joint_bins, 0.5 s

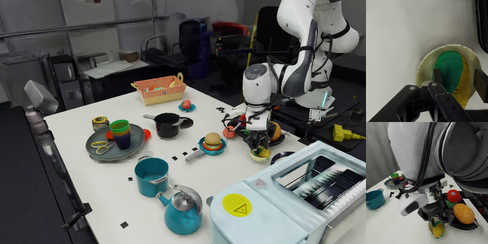R joints 1 34 9 -110 -1 129 -69, 542 103 48, -27 3 -96, -94 19 27, 42. Camera 1254 546 622, -52 -69 -50, -80 60 -1

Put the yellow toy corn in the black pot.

128 130 128 127 127 131 128 124
